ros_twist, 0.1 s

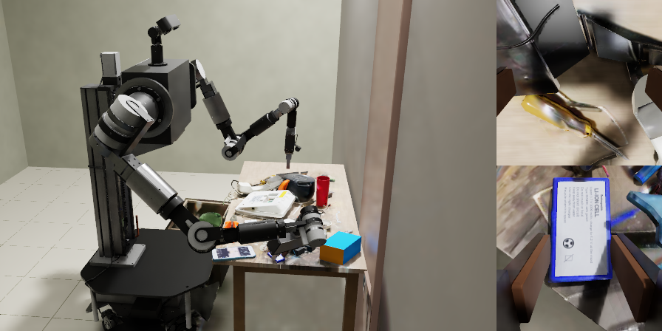R 471 -247 19, -33 47 -82, 82 57 1, 34. L 477 464 112, -4 -2 -100, 0 -100 2, 74. Camera 529 -1771 913, -10 93 -34, 99 11 0

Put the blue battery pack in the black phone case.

right_twist: {linear: {x: 0.000, y: 0.000, z: 0.000}, angular: {x: 0.00, y: 0.00, z: 0.00}}
right_gripper: {position: 0.029}
left_twist: {linear: {x: 0.000, y: 0.000, z: 0.000}, angular: {x: 0.00, y: 0.00, z: 0.00}}
left_gripper: {position: 0.074}
